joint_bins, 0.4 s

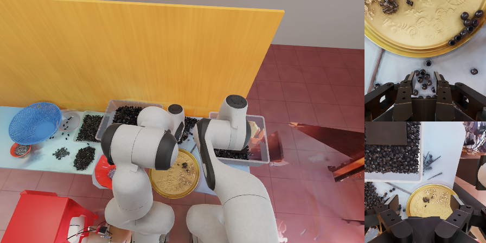R joints 0 -42 0 -154 1 112 44, 327 -150 322, 0 2 -100, -100 -1 0, 85. L joints -5 13 -6 -144 1 157 127, 454 55 66, -1 -1 -100, 8 100 -1, 30. Camera -84 -3 1178, 52 3 -86, 7 -100 1

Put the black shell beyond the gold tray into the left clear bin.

128 128 128 128 128 128 128 255 137 128 120 128 132 128 125 90
